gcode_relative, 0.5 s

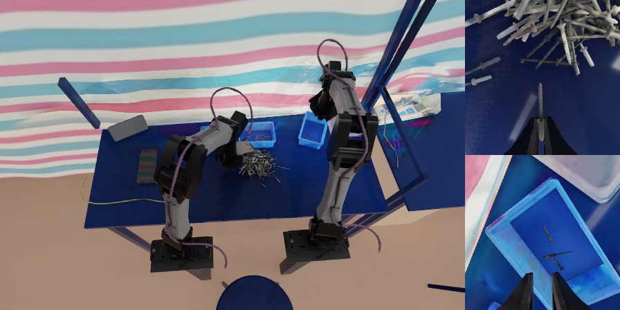R 443 -308 113, 18 -4 -98, -85 -51 -13, 13. L 292 50 47, -2 0 -100, -91 -42 2, 4. Camera -172 44 973, 48 -1 -88, -6 -100 -2

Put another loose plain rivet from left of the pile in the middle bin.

T1 G91 G1 X0.0 Y0.0 Z0.0 A0.0 B0.0 C0.0 S13.0
T2 G91 G1 X3.9 Y-3.8 Z18.4 A0.0 B0.0 C0.0 S0.0
